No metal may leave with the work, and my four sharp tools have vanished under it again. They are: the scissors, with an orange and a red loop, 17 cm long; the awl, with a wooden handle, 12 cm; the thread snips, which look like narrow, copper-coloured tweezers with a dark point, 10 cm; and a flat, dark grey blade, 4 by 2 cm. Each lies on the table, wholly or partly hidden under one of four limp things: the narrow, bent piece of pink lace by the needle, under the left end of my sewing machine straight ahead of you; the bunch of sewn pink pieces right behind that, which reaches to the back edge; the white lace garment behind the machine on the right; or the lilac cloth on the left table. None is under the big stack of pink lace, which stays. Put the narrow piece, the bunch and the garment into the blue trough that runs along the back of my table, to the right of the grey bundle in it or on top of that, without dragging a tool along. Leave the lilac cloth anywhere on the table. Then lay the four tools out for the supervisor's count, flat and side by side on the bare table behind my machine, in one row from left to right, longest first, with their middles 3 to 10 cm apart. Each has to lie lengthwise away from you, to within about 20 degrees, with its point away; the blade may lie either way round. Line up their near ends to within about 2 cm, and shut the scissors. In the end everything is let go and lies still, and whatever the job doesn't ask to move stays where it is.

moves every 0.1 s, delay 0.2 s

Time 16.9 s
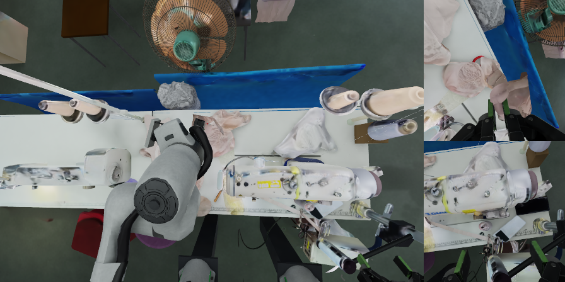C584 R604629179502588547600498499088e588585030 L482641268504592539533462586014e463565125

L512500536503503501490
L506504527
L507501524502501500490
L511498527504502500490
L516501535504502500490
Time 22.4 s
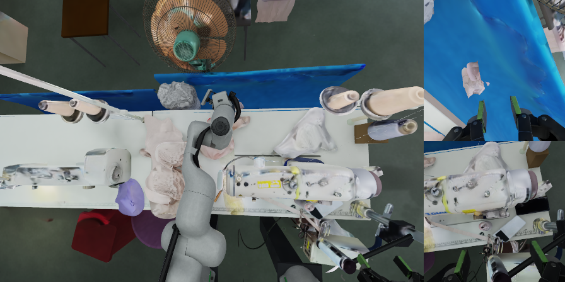C584 R604629179502588547600498499088e588585030 L506726317509585552543450575040e475644172

hold
hold
hold
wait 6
L500492500
L500483500
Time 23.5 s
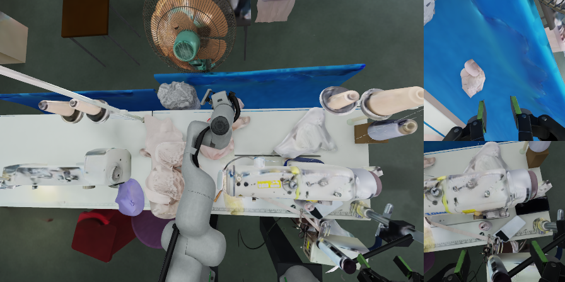C584 R604629179502588547600498499088e588585030 L506726317509585552543450575040e475643172

L499471499
L499465498
L497464492498498499500
L495465487497497499500
L490477475494497499500
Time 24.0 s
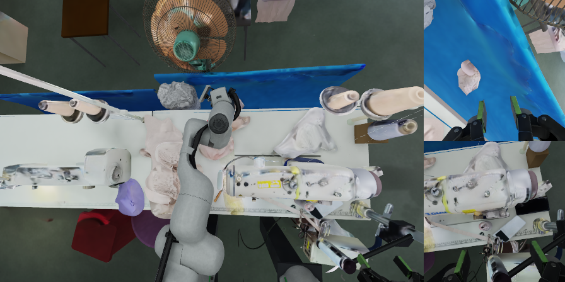C584 R604629179502588547600498499088e588585030 L505710316510585551542450576040e472628171

L487488467491496499500
L488495468491496498500
L488496470492495498495
L487498467491495498495
L486500465491495498500
